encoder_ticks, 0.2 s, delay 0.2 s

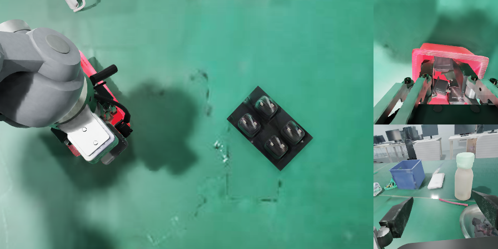R joints -98 65 74 134 39 -34 -25, 418 -339 199, 93 24 -26, 25 -97 -1, 88. L joints 106 69 -58 -124 -37 10 31, 344 131 45, 7 -5 -100, -67 74 -8, 28. Camera 146 -29 856, 24 3 -97, 1 -100 -3
932,2787,2887,3577,2492,1666,1765,88,3255,2835,1390,642,1624,2160,2399,28

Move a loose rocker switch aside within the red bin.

932,2787,2887,3577,2492,1666,1765,88,3278,2835,1396,650,1633,2174,2395,25
